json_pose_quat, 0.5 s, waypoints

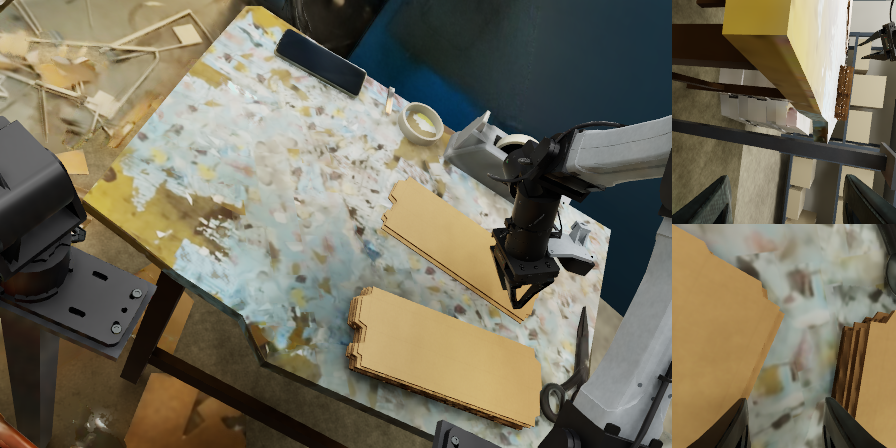R 328 -302 58, -22 -46 -86, -89 -27 37, 38. L 112 297 3, 36 -88 -31, 12 -28 95, 55. Camera -211 135 726, 59 -16 -79, 28 -88 39
{"right": {"position": [0.328, -0.302, 0.058], "rotation": [0.260, 0.797, -0.544, 0.041], "gripper": 0.038}, "left": {"position": [0.112, 0.297, 0.003], "rotation": [0.578, 0.793, 0.156, 0.112], "gripper": 0.055}}

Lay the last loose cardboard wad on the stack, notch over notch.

{"right": {"position": [0.390, -0.405, 0.036], "rotation": [0.081, 0.652, -0.751, 0.066], "gripper": 0.039}, "left": {"rotation": [0.577, 0.794, 0.155, 0.113]}}
